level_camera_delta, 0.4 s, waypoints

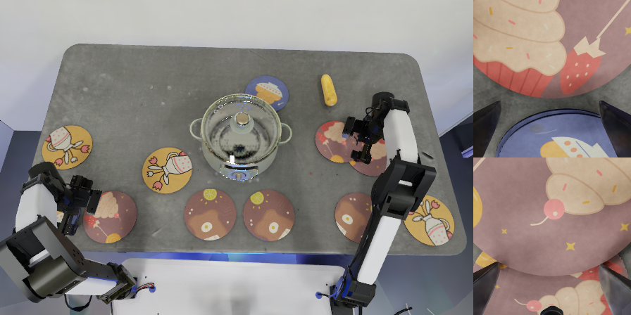R 448 928 431, 4 100 -1, 42 0 91, 88. L -434 925 213, -6 100 1, -15 0 -99, 88. Camera 944, 3 92 39, 100 -3 0

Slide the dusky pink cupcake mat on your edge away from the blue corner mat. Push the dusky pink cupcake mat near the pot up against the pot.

R464502517502505505500 L524506496499501502500
